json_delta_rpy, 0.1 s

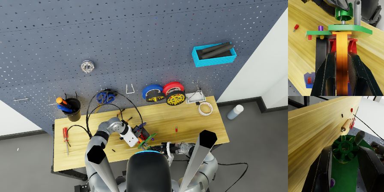R 210 -36 73, 6 92 -39, -26 39 88, 31. L 262 26 110, -18 -61 -77, -60 69 -41, 13. Camera 6 17 1128, 43 -3 -90, -4 -100 1

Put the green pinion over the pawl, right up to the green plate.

{"right": {"position": {"x": 0.8, "y": 0.8, "z": 0.1}, "rotation": {"roll": -1.7, "pitch": -1.4, "yaw": 0.1}, "grip": 0.22}, "left": {"grip": 0.00}}
